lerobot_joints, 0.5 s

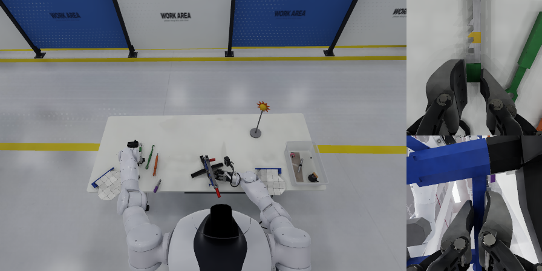R joints -49 -81 48 -35 30 -23 58, 467 34 64, 25 97 -7, -12 -4 -99, 13. L joints 33 -61 -73 -30 59 -9 -57, 562 489 23, 34 6 -94, 17 -99 0, 14. Camera -94 26 1335, 55 3 -84, 2 -100 -3
{"right_j1.pos": -48.7, "right_j2.pos": -81.4, "right_j3.pos": 48.1, "right_j4.pos": -35.3, "right_j5.pos": 30.5, "right_j6.pos": -22.7, "right_j7.pos": 57.9, "right_grip.pos": 11, "left_j1.pos": 33.2, "left_j2.pos": -61.1, "left_j3.pos": -72.7, "left_j4.pos": -30.2, "left_j5.pos": 59.3, "left_j6.pos": -8.5, "left_j7.pos": -57.0, "left_grip.pos": 12}

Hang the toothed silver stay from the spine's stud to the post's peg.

{"right_j1.pos": -48.8, "right_j2.pos": -81.4, "right_j3.pos": 48.1, "right_j4.pos": -35.4, "right_j5.pos": 30.5, "right_j6.pos": -22.7, "right_j7.pos": 57.8, "right_grip.pos": 0, "left_j1.pos": 36.0, "left_j2.pos": -59.2, "left_j3.pos": -74.1, "left_j4.pos": -38.0, "left_j5.pos": 58.1, "left_j6.pos": -6.5, "left_j7.pos": -61.5, "left_grip.pos": 0}
